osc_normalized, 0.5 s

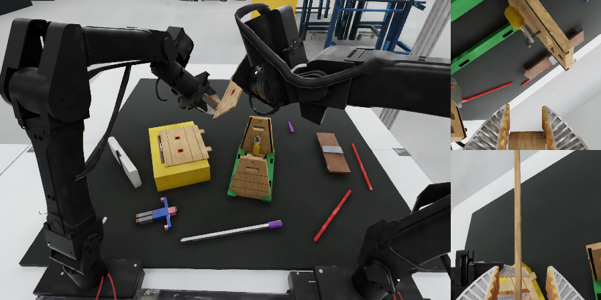R 300 -46 342, 93 15 -33, -6 -84 -54, 27. L 382 41 212, 12 -70 -70, 79 -36 50, 19. Camera -208 -4 563, 76 3 -65, 4 -100 0

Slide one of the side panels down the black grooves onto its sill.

[0.115, 0.018, -0.044, -0.003, 0.000, 0.006, 0.39, 0.001, 0.002, -0.002, 0.004, -0.001, 0.002, 1.00]
